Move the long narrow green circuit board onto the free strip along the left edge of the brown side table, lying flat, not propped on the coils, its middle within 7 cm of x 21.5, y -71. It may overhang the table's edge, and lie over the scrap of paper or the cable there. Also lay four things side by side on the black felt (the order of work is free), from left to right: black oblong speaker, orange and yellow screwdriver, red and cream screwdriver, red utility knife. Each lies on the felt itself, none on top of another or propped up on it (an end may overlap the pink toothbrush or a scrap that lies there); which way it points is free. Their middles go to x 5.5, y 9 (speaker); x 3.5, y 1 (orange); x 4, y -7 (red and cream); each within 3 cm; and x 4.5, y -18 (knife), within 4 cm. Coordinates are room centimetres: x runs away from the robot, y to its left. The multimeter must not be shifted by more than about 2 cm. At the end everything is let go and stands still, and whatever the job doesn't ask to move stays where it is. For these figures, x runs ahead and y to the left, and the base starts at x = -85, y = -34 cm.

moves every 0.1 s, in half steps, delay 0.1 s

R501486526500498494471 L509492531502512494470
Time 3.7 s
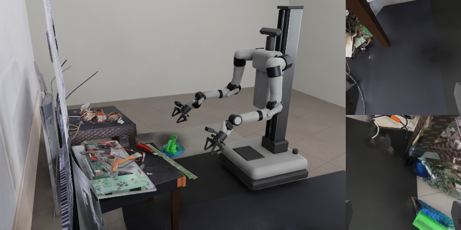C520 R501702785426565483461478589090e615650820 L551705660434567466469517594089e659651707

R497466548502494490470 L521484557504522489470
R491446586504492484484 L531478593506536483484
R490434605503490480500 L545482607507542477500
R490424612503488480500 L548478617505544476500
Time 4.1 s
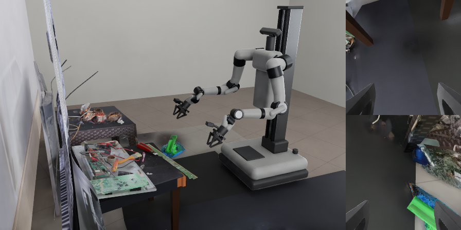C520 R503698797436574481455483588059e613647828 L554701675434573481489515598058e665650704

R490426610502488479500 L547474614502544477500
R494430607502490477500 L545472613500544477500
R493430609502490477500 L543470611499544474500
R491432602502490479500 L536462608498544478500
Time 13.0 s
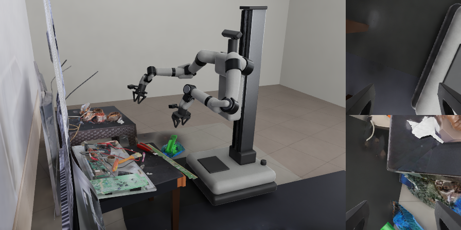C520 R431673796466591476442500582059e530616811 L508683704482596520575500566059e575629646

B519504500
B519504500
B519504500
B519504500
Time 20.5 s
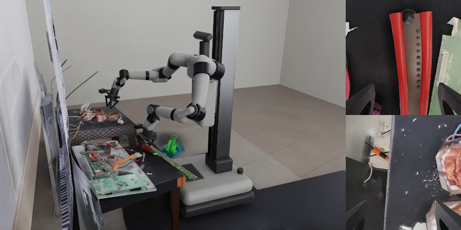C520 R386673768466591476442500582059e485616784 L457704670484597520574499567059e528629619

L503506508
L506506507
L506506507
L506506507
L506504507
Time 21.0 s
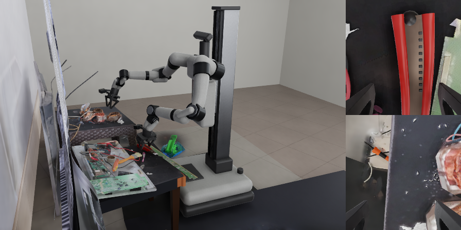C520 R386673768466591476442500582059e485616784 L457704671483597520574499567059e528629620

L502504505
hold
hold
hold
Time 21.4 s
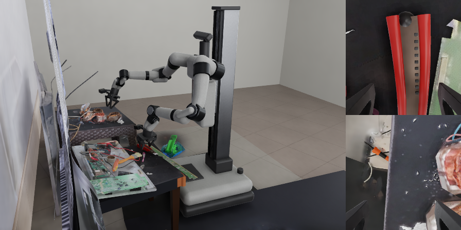C520 R386673768466591476442500582059e485616784 L458705671484597520574499567059e528629620

hold
L500500500500498500460
L500500500500498500460
L500498500500500500460
L500498500500500500470
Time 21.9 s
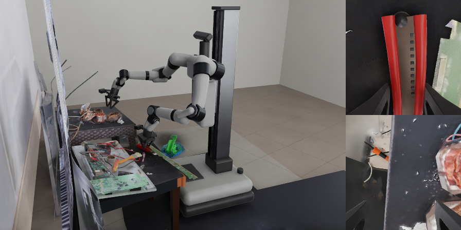C520 R386673768466591476442500582059e485616784 L458705672483597520574499567031e528629620

L500498500500500500470
L501500498500500500470
L500478496
L502460494
L506442485
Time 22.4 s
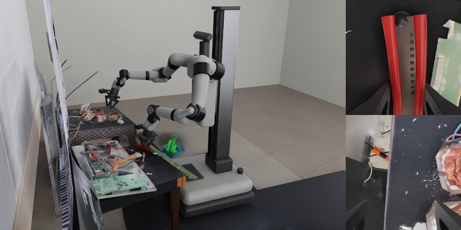C520 R386673768466591476442500582059e485616784 L458703672484597520574499567031e529629620

L508440467
L509454460
L509466469
L508482486
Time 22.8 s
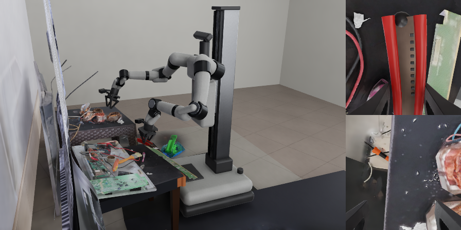C520 R386673768466591476442500582059e485616784 L460693667482597519574500567031e530624615

L502492494
L499496497
L498496499
L498496499
L498496499
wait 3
R519502477502492501500 L497494473500496500490
R539506455503482499500 L497488445500492500490
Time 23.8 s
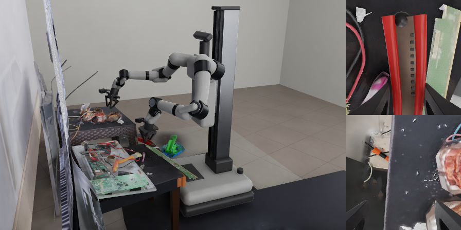C520 R386673767466591476441500581059e486616784 L460692666483597520574499567031e532623613

R567516425501472496500 L495482406497488501490
R582518420504468495500 L496480392499486502490
R589520407504464495500 L496480381498484499490
R590520410506464496500 L498480382498484499490
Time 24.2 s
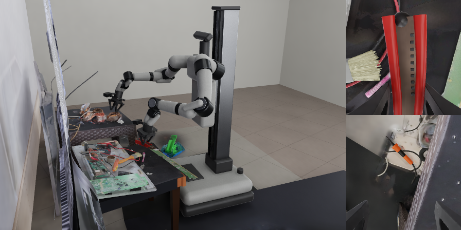C520 R399675751473592470426500567059e491618788 L459688648481597518568499574031e537616606

R588520409508464497500 L497478383500484500490
R591522406507464494500 L498480380498484499490
R586520408506464496500 L500482376498484499490
R579514410508464501500 L497480379498484499490
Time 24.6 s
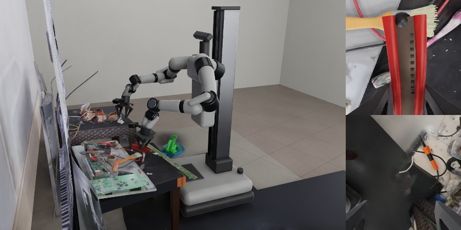C520 R417679730485593467411502545059e493618790 L458683625480597516559499581031e543607600

R578510408508464501500 L497480390498486499490
R574504406506464502500 L497480401499488502490
R570502407505464504500 L498486426499490502490
R574502400503464503500 L500490444500492500490
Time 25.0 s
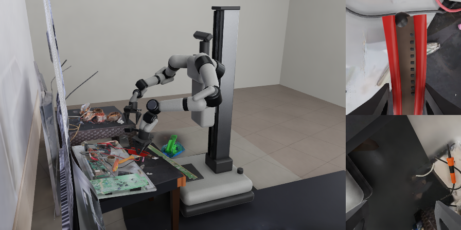C520 R435684712495595471402501520059e490617787 L458679604478597513551500586031e546601598

R572500399503464503500 L498498476
R569500398503464503500e457494445 L497498490
R567500397503464503500e454496436 L497500497
R558502402504466506500
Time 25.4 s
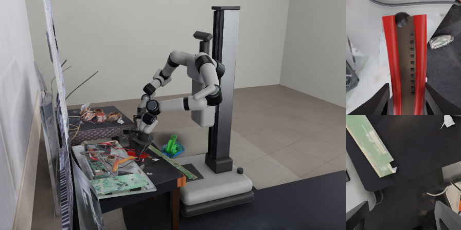C520 R454686692504596473400502492059e484617778 L458679599479597513548499587031e546600597

R564502398502466505500
R574506395501464503500
R575506398503464503500
R573504397503464503500
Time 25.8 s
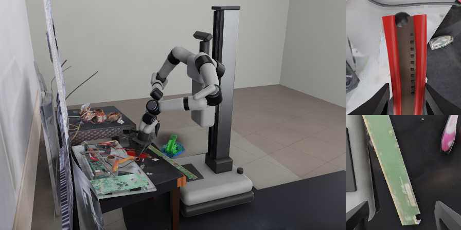C520 R469689673508597478405501467059e477619762 L458678599478597514549499587031e546600597

R570502400501466503500
R565502407500468504500
R548502430500476504500
R537500448501482503500
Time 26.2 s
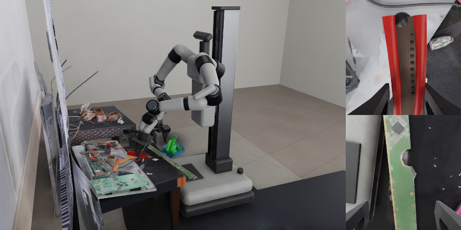C520 R483691655511598482415500447059e473621744 L457678599478597514549499587031e546600597

R515498471499492502500
R504500491
hold
hold
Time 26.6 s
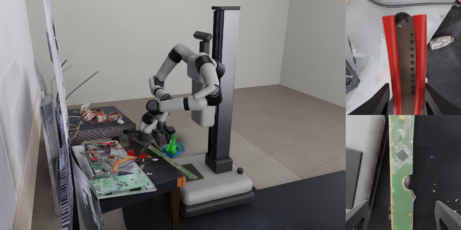C520 R487690650512598483418500442059e473621737 L457678599478597514549499587031e546600597

R508516484
R518532470
R529542462
R532540461
R521530472
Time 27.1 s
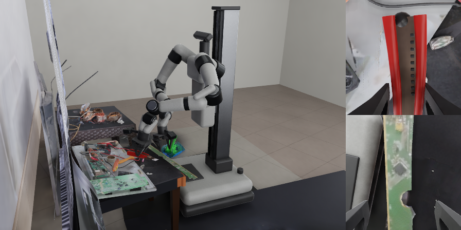C520 R489697645511598484418500443059e476625732 L457678599478597514549499587031e546600597

R515526482
R509526486
R507528492
R507518494
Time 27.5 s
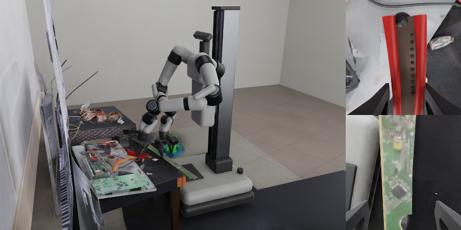C520 R491703642511598484418500443059e479628729 L457678599478597514549499587031e546600597

R507514494
R505512493
R504516495
R504516495
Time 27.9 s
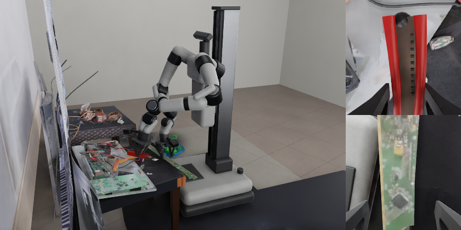C520 R492706642511598484418500443059e480630728 L457678599478597514549499587031e546600597

R505514493
R505512493
R502506494
R500500500 B500500500
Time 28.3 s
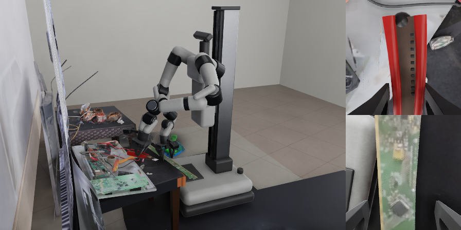C520 R492708641511598484418500443059e481631727 L457678599478597514549499587031e546600597

R500500500 B500500500
R499492502
R499492502
R499496502
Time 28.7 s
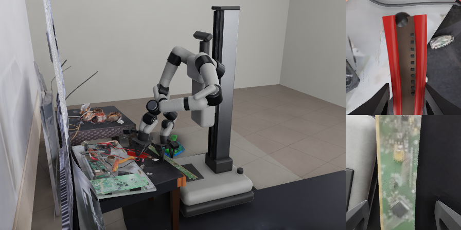C520 R492708641511598483418500442059e481631727 L458678599478597514548499587031e546600597

hold
hold
R499502502
R499504502
R499504502
hold
hold
hold
R499504502
R500506500
R500504500
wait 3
R501502498500500500468
R500502500500500500468
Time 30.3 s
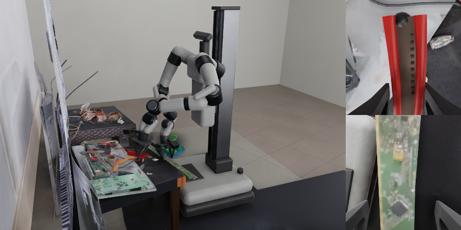C520 R492708641511598483418499442053e481631728 L458678599478597514548499587031e546600597

R501500498500500500482
R503498499500500500488
R501500498500500500488
R500500500500500500488
R495472507
R489444511
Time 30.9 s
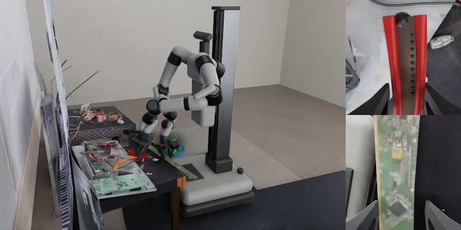C520 R492708641511598483418499442042e480630728 L458678599478597514548499587031e546600597

R485436511
R485444511
R491472512
R496490505
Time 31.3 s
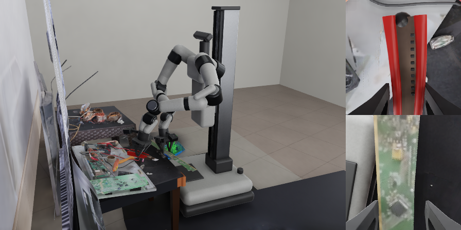C520 R490698643511598483419499442042e477626730 L458678599478597514548499587031e546600597

hold
hold
hold
hold
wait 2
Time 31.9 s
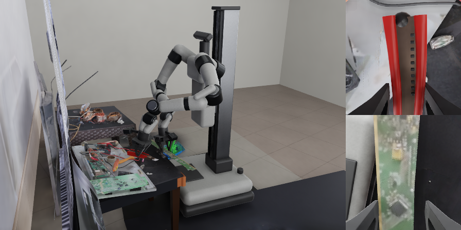C520 R489697643511598483419499442042e476625731 L458678599478597514548499587031e546600597

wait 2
R483492528500510500490
R467486554500522500490
R439482588500536500490
R428480610500542500490
R423480623500546500490
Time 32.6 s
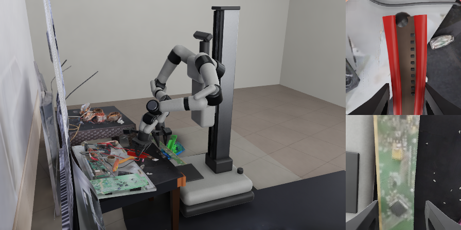C520 R482692655509598481410500457042e476625743 L458678598478597514548499587031e546600597

R425482623500546500490
R430482623502546501490
R434482623502544501490
R433484620500544500490
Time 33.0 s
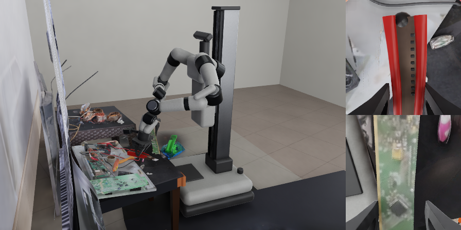C520 R467686679502597478401499489042e481625765 L458678598478597514548499587031e546600597

R432488622500546500490
R434498623501546498490e547496574
R438506618501544496490e546498560
R428512616502544501490
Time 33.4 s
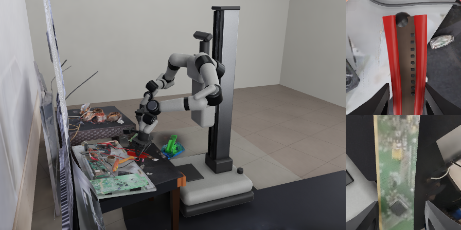C520 R451682703494597477402499522042e491625781 L458678598478597514548499587031e546600597

R428516610500544500490
R436526606498544495490
R430528606497544497490
R423528606498546499490e515514501
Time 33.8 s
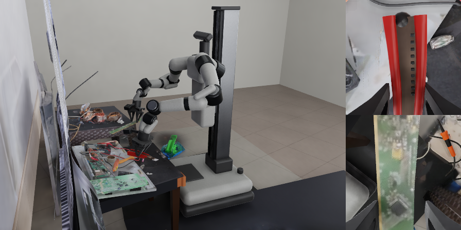C520 R434683726485597480414498552042e498628786 L458678598478597514548499587031e546600597

R424524597496544499490e500510494
R415518605499546502490
R409514604499546504490
R408512602498546506490
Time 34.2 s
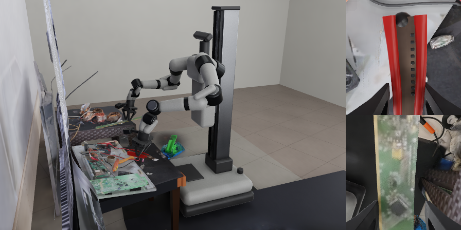C520 R419689747482597484436500577042e499630785 L458678598478597514548499587031e546600597

R407512604498546506490
R419528585500536506490
R430544565500526504490
R457558535499514502490e465494469
